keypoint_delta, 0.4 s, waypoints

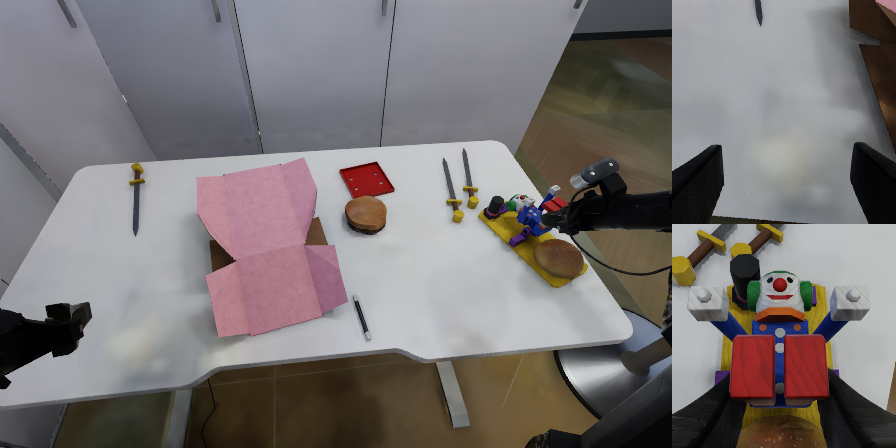R 433 504 460, -27 74 61, 89 -4 45, 38. L -349 392 187, -14 70 70, 98 1 19, 69. Camera 607, 0 76 65, 100 0 0

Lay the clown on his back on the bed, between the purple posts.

R505505502527500512459505478 L500500500504500501496500499
